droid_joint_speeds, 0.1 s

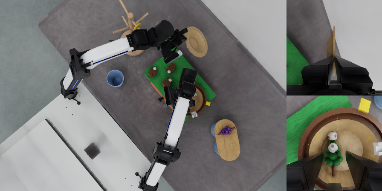R joints 31 130 130 -84 15 -115, 420 -108 137, 19 -17 -97, -58 -82 3, 46. L joints -22 116 122 -41 2 94, 535 84 281, 72 -36 -59, 53 -27 81, 4. Camera 176 -70 1286, 7 9 -99, 75 -66 0

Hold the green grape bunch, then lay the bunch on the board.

[-0.01, -0.04, -0.16, 0.13, 0.00, -0.01, 0.47, 0.00, 0.00, 0.00, 0.00, 0.00, 0.00, 1.00]
